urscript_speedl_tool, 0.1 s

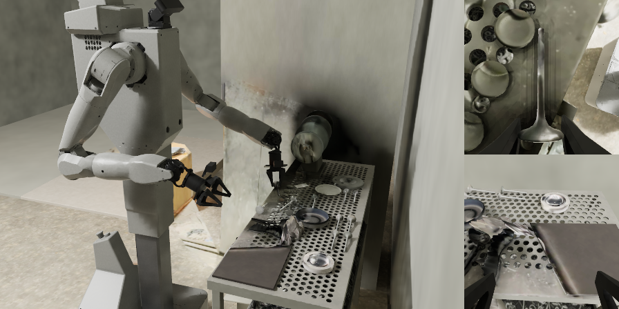R -30 677 1393, 87 39 -30, -32 0 -95, 89. L 207 829 1864, 3 89 -46, -100 0 -6, 35. Base. Head 0 52. Camera 849, 0 34 94, 100 0 0

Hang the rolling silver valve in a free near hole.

speedl(in_tool([0.000, 0.000, 0.000, 0.00, 0.00, 0.00]), a=5) # right
rq_move(2) # right
speedl(in_tool([0.013, -0.004, -0.029, 0.01, -0.01, 0.03]), a=5) # left
rq_move(255) # left
set_base([0.000, 0.000, 0.00])
set_head([0.00, 0.00])
